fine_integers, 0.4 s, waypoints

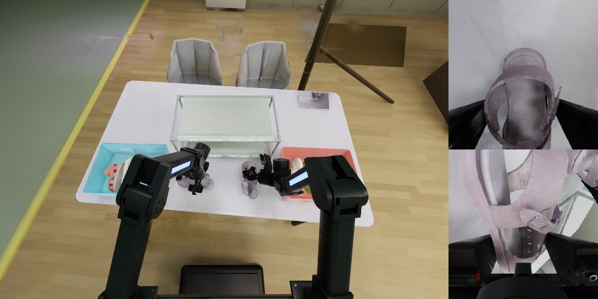R 418 -119 69, 42 63 -66, 1 72 69, 52. L 398 100 55, -4 -2 -100, -98 21 3, 69. Camera 151 -1 859, 45 -1 -89, -2 -100 0
41821,-11918,6900,2312,25404,10176,5179,39784,9982,5485,19529,-24102,-131,6857

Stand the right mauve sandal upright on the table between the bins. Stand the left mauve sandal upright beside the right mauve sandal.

42086,-10964,7635,2674,24869,11564,1124,38243,7171,5971,7357,-30027,-234,2807
